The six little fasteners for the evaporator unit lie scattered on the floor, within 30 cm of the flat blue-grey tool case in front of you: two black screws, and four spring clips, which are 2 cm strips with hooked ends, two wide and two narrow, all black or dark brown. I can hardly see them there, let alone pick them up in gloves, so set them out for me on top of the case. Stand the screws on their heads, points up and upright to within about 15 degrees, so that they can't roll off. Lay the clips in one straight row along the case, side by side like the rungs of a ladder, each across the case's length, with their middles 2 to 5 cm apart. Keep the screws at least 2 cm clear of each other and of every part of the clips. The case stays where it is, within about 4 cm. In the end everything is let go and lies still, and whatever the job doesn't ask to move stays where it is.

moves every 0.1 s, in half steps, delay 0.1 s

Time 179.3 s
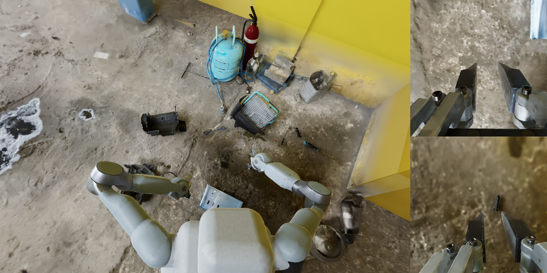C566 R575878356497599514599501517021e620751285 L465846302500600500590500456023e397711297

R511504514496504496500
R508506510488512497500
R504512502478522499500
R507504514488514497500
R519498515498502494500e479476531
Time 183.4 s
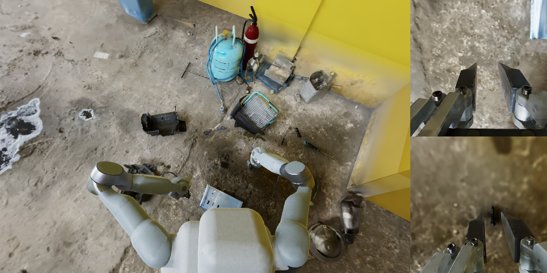C566 R577887358499600501600501497020e603741305 L465846302500600500590500456023e397711297

R500502498500500500492e488492509
R502502498500498498493
R500502498500498498495
R498502498500498500495
R494502498498500500495
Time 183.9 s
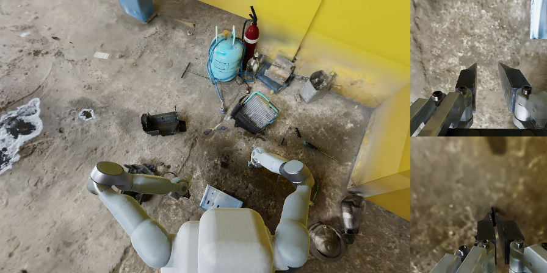C566 R578887358500600501600500497006e602740306 L465846302500600500590500456023e397711297

R496502498498500500496
hold
hold
R500490498500500500506
R500480498
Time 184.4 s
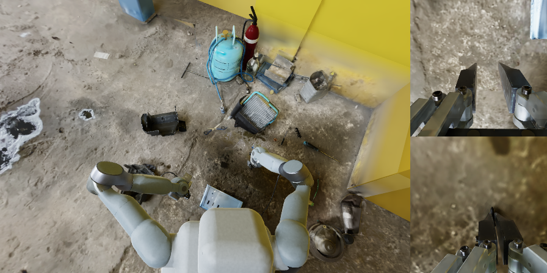C566 R577887358500600501600500497005e601740306 L465846302500600500590500456023e397711297

R489466488500504500500
R479456481500508500500
R456460466500506502500
R446468458500504502500
R442474451498504502500e510478504
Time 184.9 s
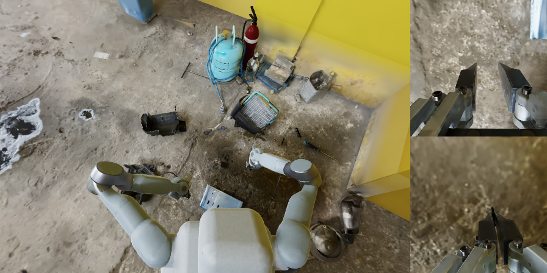C566 R572879352500600501600500493005e607734306 L465846302500600500590500456023e397711297

R458480466e504482504
R464484466500502500500
R460486458
R448484448498504500500
R460486466
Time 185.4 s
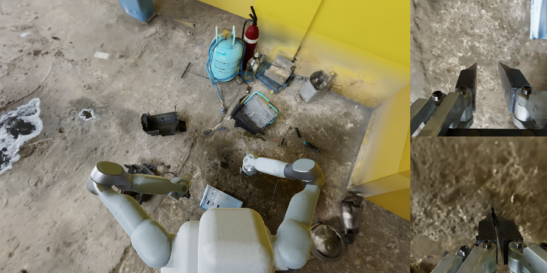C566 R561875341500600501599500489005e609731306 L465846302500600500590500456023e397711297

R460488466500504502500e509516488
R454490460e509522484
R441492445498504502500
R458494460
R458494462500504502500
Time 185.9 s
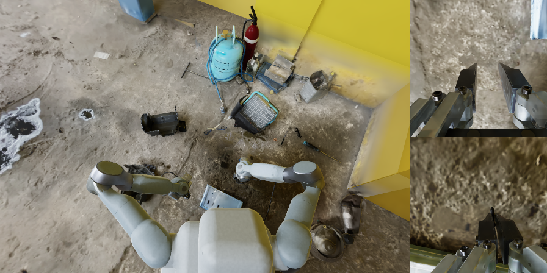C566 R550873331500600501599500486005e610735304 L465846302500600500590500456023e397711297

R454494456
R441494443498504500500e491536488
R456496460e495534484
R456498462498504502500
R452498458
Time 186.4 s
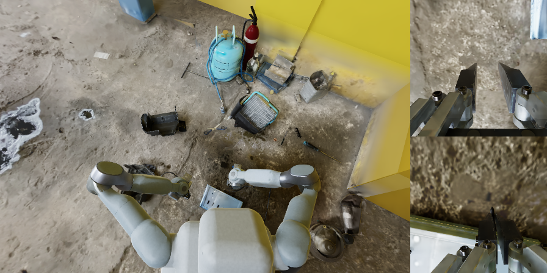C566 R540872321501600501598500481005e608740302 L465846302500600500590500456023e397711297

R441498445498504502500
R458498460e488528491
R466504463e487532487
R462508466500504500500
R462508464
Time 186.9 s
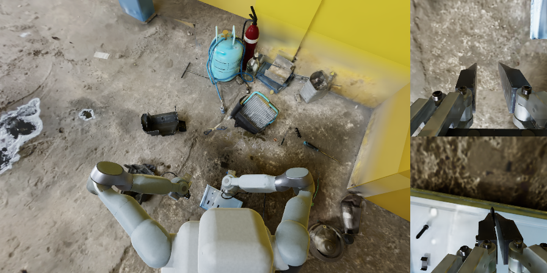C566 R530872311500600501598500478005e605746301 L465846302500600500590500456023e397711297

R469504471
R479504479500502500500
R481504483
R489502488
R494504494500504500500
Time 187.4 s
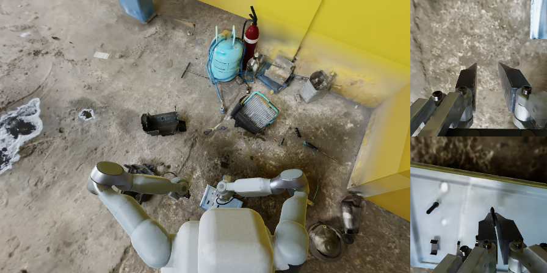C566 R523873304500600501597500476005e600750300 L465846302500600500590500456023e397711297

R496508496500508498500
R496512498
R498514500e497516488
R502516502e501516488
R502516500
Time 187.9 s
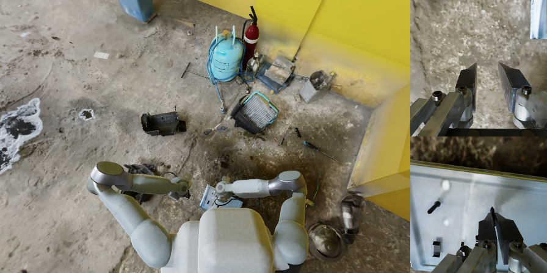C566 R522875304500600501596500473005e599753299 L465846302500600500590500456023e397711297

R504510504500500500519
R500502504500500500519
R500500502500500500514
hold
hold
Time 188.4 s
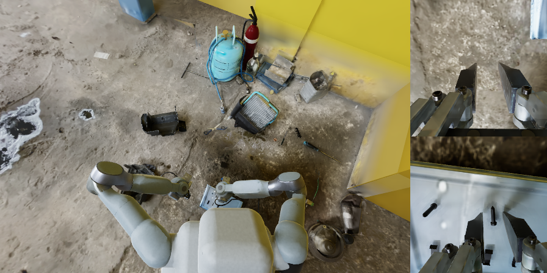C566 R522877304500600501596500473023e599754298 L465846302500600500590500456023e397711297

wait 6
R500498500486498505500
R500494498470498507500
R507492514468500507500
R507492516470500507500e507514486
R507496512470500507500e501528478
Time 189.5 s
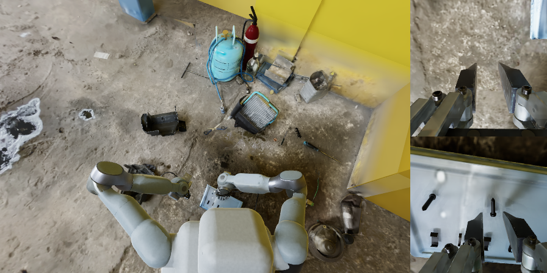C566 R522875302495598480597500476023e599753299 L465846302500600500590500456023e397711297

R502500502468502509500
R504502506482502505500
R502502510e496510494
Re498510492
R496500496
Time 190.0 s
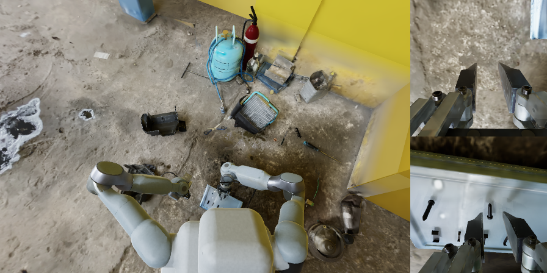C566 R523875303491593464597500476023e599757296 L465846302500600500590500456023e397711297

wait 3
R500502500
R500504500
R500508500e497524478
R500510500e497530474
R496508496
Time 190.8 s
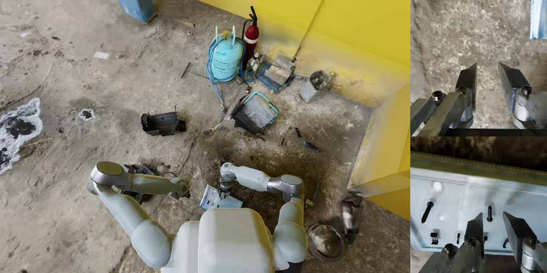C566 R523876303492593464597500477023e598759294 L465846302500600500590500456023e397711297

R498506500
R498504502
R498504500e497516484
R498504500e497518482
R498506500
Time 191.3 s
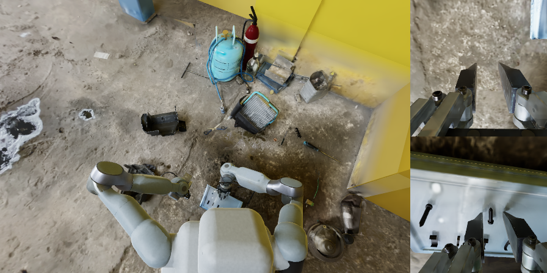C566 R523877303491593464597500477023e598762291 L465846302500600500590500456023e397711297

R500500500
hold
R500498500
hold
hold
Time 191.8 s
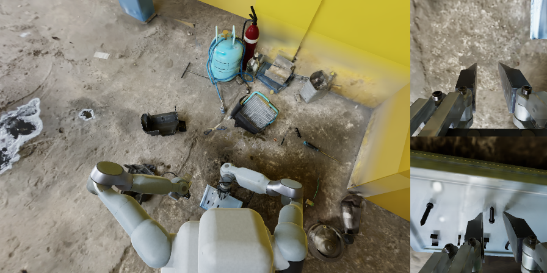C566 R522877303491593464597500477023e598763290 L465846302500600500590500456023e397711297

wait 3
R500502502
R500502502
R498504502500500500495
R498504502500498500495
R500504500500498500492
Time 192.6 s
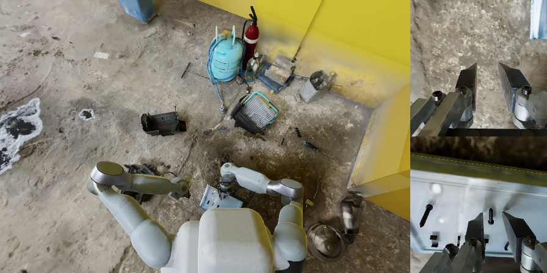C566 R522877303491593464597500476021e598763290 L465846302500600500590500456023e397711297

R502504500500500500492e498508494
R502504500500500500492
R502504498500500498494
R504502500500500498495
R504502500500500498495
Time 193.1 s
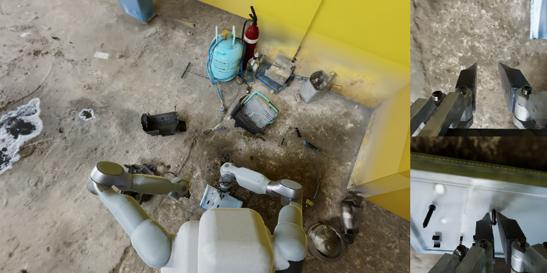C566 R522877303491593464597501476008e598764289 L465846302500600500590500456023e397711297

R502502500500500500495
hold
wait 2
R500490500500500500506
R500480500
R498482502512490497500
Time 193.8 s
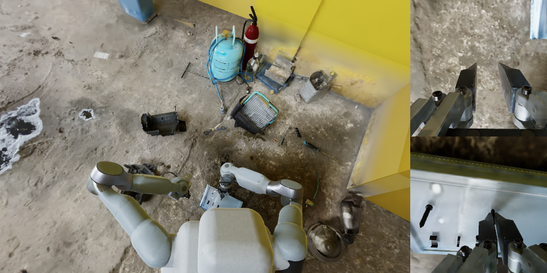C566 R523877303492593464597500477005e598764289 L465846302500600500590500456023e397711297

R496490506526480497500
R492492496530474499500
R494492492530474499500
R492492492528474501500
R492492490528474503500
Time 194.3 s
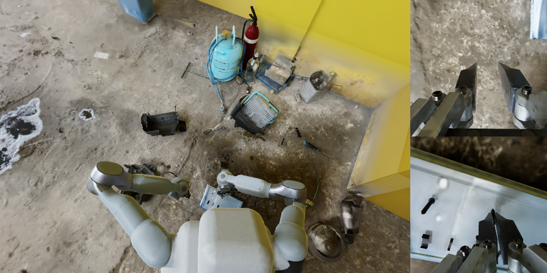C566 R524875305500599484600499492005e601762289 L465846302500600500590500456023e397711297

R496492490528476503500
R493494486528474503500
R493494488528474505500
R493496486526476507500
R497496488526476507500
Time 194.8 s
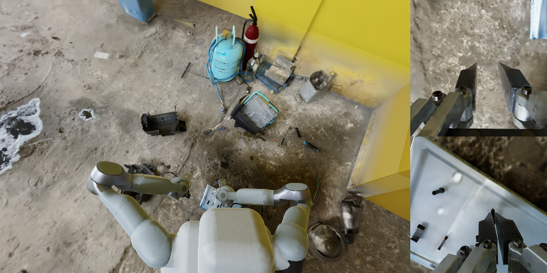C566 R523874306498599516598500518005e607761286 L465846302500600500590500456023e397711297

R497496486526474509500e531500473
R497496486527474511500e533500469
R499498484525476511500
R497498486525476511500
R499498488525476513500
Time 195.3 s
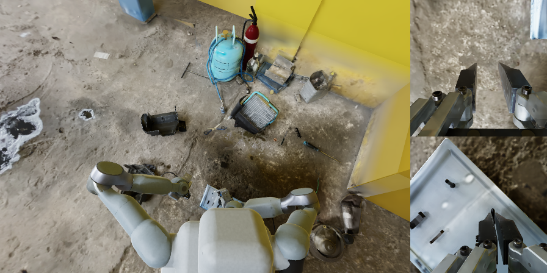C566 R522873307485591538593500538005e613760281 L465846302500600500590500456023e397711297

R501500488523476515500
R505502488523476515500
R506504492523478515500
R508508490523478515500
R508508494523476517500
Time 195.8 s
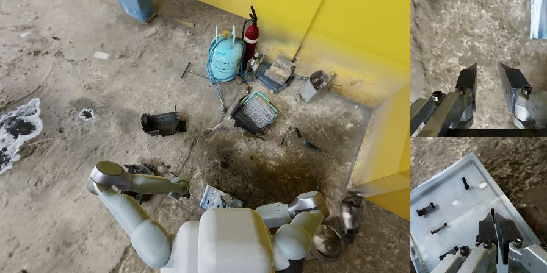C566 R521871306460574553581501559005e620758276 L465846302500600500590500456023e397711297

R510510494521476517500e517500475
R510510498521478517500e513504475
R508508498521478519500
R508508500519476521500
R510510500519476521500
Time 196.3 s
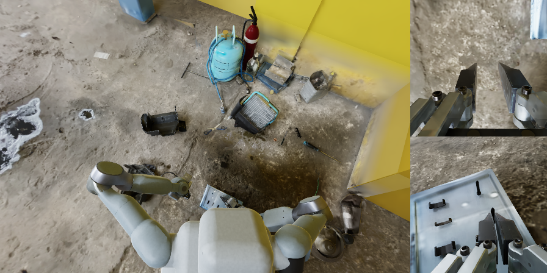C566 R520871305435553555565501576005e623759271 L465846302500600500590500456023e397711297

R506510502519478521500e489528472
R504510500517476521500e491540442
R508510504509488514500
R513512513
R498502504
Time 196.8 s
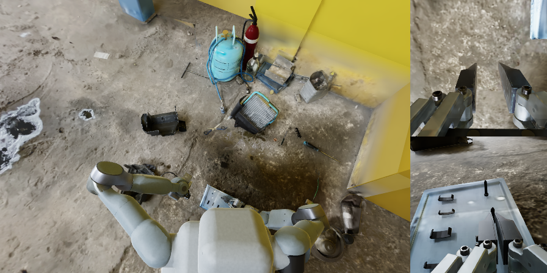C566 R521872304419534547550500586005e621765264 L465846302500600500590500456023e397711297

R496498502
R498500502e505508472
Re506508466
R504502504
hold
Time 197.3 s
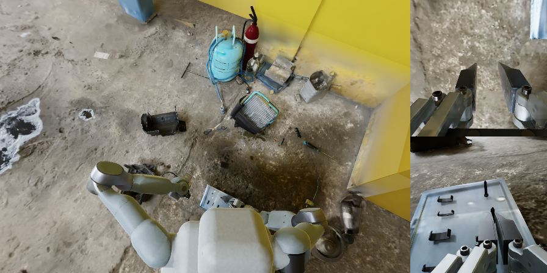C566 R521873304419534548551501586005e621766260 L465846302500600500590500456023e397711297

hold
Re503504482
Re503504482
hold
hold
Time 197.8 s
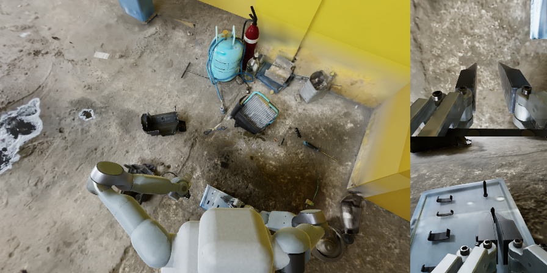C566 R521873305419533548551501586005e621766258 L465846302500600500590500456023e397711297

R500504500
R500506500
R498506500
R494502498e499510474
R494500500e501510470
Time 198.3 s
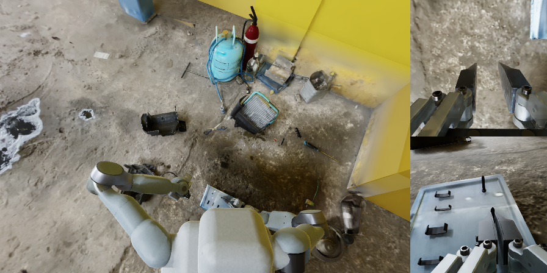C566 R521874304419534547551500586005e621767258 L465846302500600500590500456023e397711297

R500502502
R502504502
hold
R498504500e499508478
R498504500e499508472
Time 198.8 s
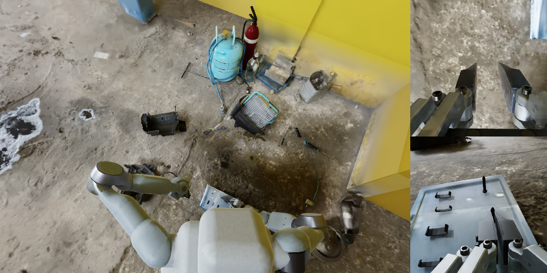C566 R521874305419533548551500586005e621768254 L465846302500600500590500456023e397711297

R500506500
R500500500
hold
hold
hold
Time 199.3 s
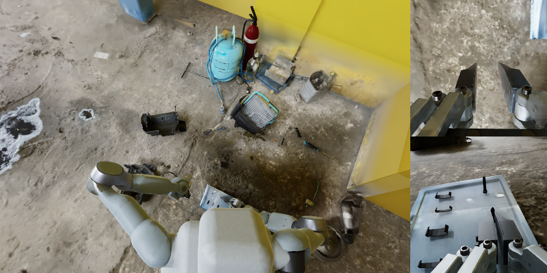C566 R521874305419533548551501586005e621769251 L465846302500600500590500456023e397711297

hold
R500500500500500500519
R500500500500500500519
R500500500500500502513
hold
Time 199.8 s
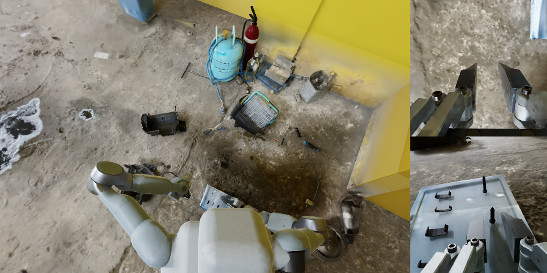C566 R521874305419534548551500586021e621769251 L465846302500600500590500456023e397711297

hold
R496498500
R496498500
R504488498
R510478496
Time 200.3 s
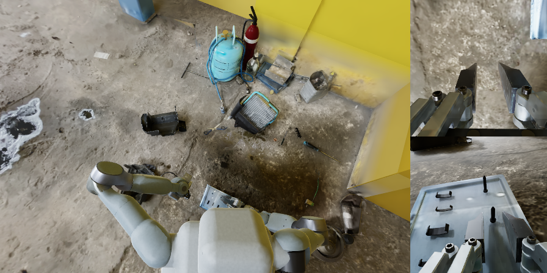C566 R521874304419533548551501586022e622768250 L465846302500600500590500456023e397711297

R522462491
R525450485e545464468
R535424478e562444455
R545404472
R533420479
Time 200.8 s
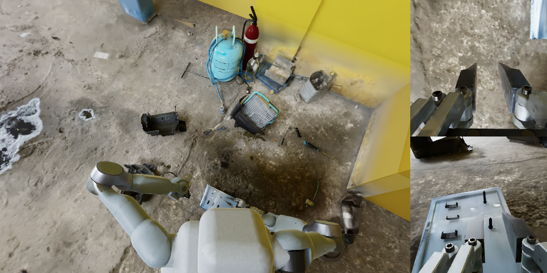C566 R528861301419533548551501586022e631760245 L465846302500600500590500456023e397711297

R515446485
R502472492
R504492496e505494486
Re499502488
hold
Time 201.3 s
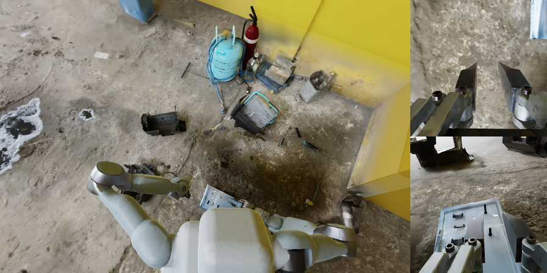C566 R532852298419533548551501586022e638751242 L465846302500600500590500456023e397711297

hold
hold
hold
hold
hold
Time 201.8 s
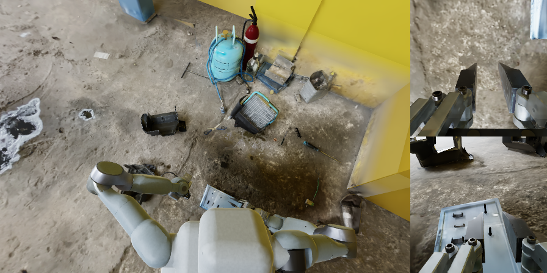C566 R532852298419533548551501586022e638751241 L465846302500600500590500456023e397711297

hold
hold
hold
hold
hold
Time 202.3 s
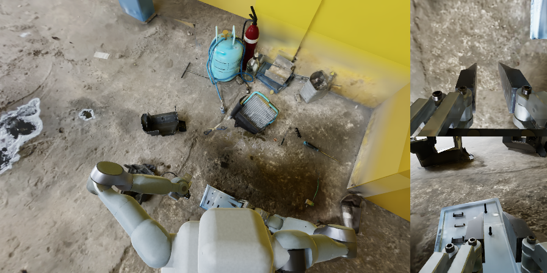C566 R532852298419533548551501586022e638751241 L465846302500600500590500456023e397711297

hold
hold
hold
hold
hold
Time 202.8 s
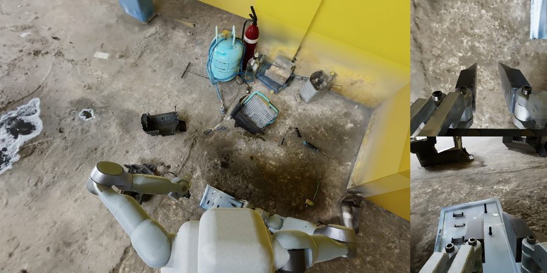C566 R532852298419533548551501586022e638751241 L465846302500600500590500456023e397711297

done
